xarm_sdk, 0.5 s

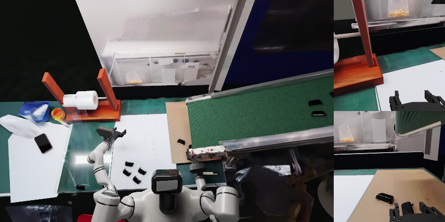R 383 -186 40, 96 9 -27, 10 -100 0, 50. L 519 307 126, 77 -24 -59, -30 -96 0, 62. Camera -90 3 1335, 53 -2 -85, -4 -100 0
right.set_servo_cartesian([383.4, -186.0, 40.2, -179.6, -74.2, 5.2])
right.set_gripper_position(689)
left.set_servo_cartesian([518.8, 307.0, 125.8, 179.7, -54.0, -17.0])
left.set_gripper_position(850)

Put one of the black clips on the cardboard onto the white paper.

right.set_servo_cartesian([399.1, -184.6, 29.5, -180.4, -70.6, 6.0])
right.set_gripper_position(681)
